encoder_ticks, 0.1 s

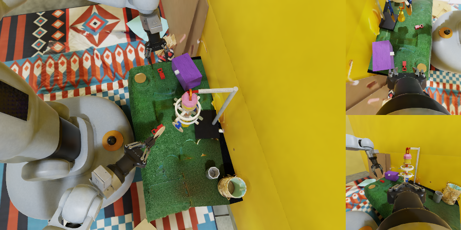R joints -38 16 -48 132 52 5 26, 400 -76 191, 74 58 -34, 62 -79 1, 2. L joints 17 -29 27 -90 -2 29 75, 464 295 76, 4 -26 -97, -99 -14 0, 67. Camera 422 -247 848, 7 34 -94, 98 -19 0
1618,2228,1507,3548,2635,2101,2342,2,2238,1721,2356,1025,2026,2375,2896,67

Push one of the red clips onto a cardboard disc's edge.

1618,2228,1507,3548,2635,2101,2342,0,2238,1718,2358,1027,2026,2374,2896,69
